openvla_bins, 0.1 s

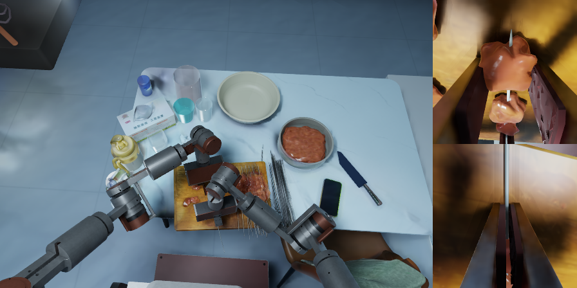R -3 290 1227, 0 48 88, -97 22 -12, 2. L -32 193 1279, 10 77 63, 97 -23 12, 24. Camera 1258, 0 -47 -88

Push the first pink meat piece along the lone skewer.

128 128 128 128 128 128 0 128 128 128 128 128 128 60
